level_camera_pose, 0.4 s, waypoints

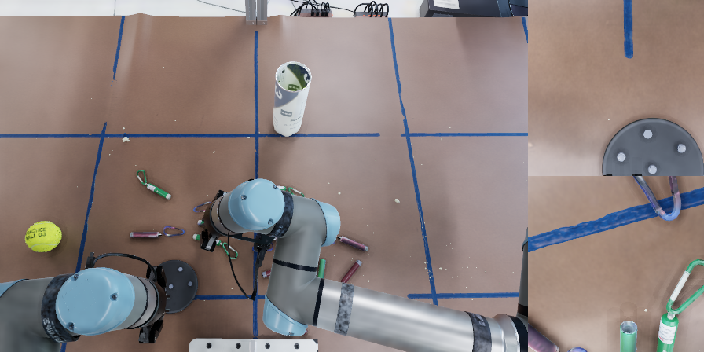R -126 771 174, -40 91 11, -26 0 -97, 11. L -201 744 3, 0 100 -1, 0 1 100, 22. Camera 795, 1 94 35, 100 -1 0
R468693294460591511474500403011 L450686251500600499500501600022

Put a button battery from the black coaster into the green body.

R468695293459591511474500403000 L450686251500600500501500600023
